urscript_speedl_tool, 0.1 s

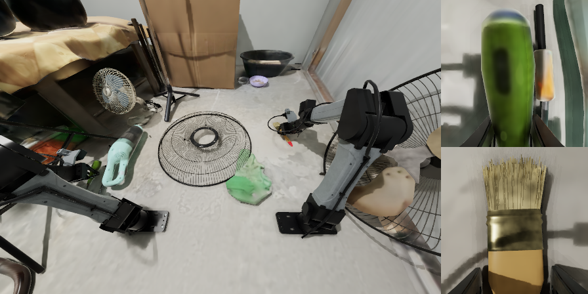R 372 533 542, -14 84 52, 98 4 19, 50. L -586 507 251, 3 91 42, 97 -13 21, 27. Camera 548, -1 78 62, 100 1 0

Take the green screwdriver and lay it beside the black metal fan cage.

speedl(in_tool([0.011, -0.071, -0.115, 0.35, -0.18, 0.15]), a=5) # right
rq_move(125) # right
speedl(in_tool([0.039, 0.137, -0.112, -0.64, -0.09, -0.20]), a=5) # left
rq_move(255) # left
